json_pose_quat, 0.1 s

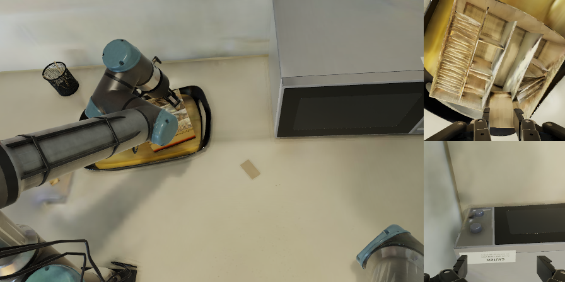R 368 -459 430, 47 0 -88, 3 100 1, 87. L 573 242 115, 31 -16 -94, 70 71 11, 34. Camera 7 0 876, 47 13 -87, 6 -99 -11
{"right": {"position": [0.368, -0.459, 0.430], "rotation": [0.244, 0.014, 0.970, 0.001], "gripper": 0.087}, "left": {"position": [0.573, 0.242, 0.115], "rotation": [0.174, 0.382, 0.908, -0.013], "gripper": 0.034}}

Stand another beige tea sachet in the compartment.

{"left": {"position": [0.576, 0.243, 0.099], "rotation": [0.146, 0.477, 0.864, -0.058], "gripper": 0.000}}
